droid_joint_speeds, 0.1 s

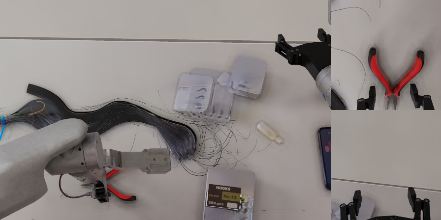R joints 13 14 -5 -105 19 62 -1, 565 -205 191, 80 16 -59, 18 -98 -2, 71. L joints -56 50 88 -106 -12 59 -48, 321 176 29, 0 -7 -100, -99 -13 1, 55. Camera 170 48 1036, 29 0 -96, 1 -100 0

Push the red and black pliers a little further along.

[0.00, 0.00, 0.00, 0.00, 0.00, 0.00, 0.00, 0.00, -0.37, 0.19, -0.02, -0.36, -0.02, 0.21, -0.34, 0.10]
